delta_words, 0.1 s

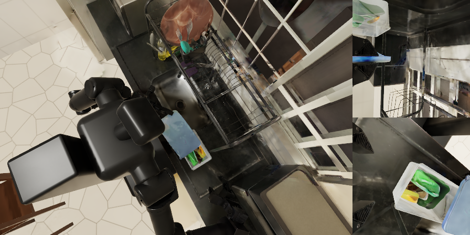R 228 1149 -118, -23 84 49, 52 -33 79, 80. L -33 1121 298, 92 0 -38, 2 -100 5, 10. Camera 1310, 0 97 24, 100 0 0

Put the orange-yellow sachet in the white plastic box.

R right 0 open 1 L right 25 down 10 near 19 cw 2 tipright 1 close 10
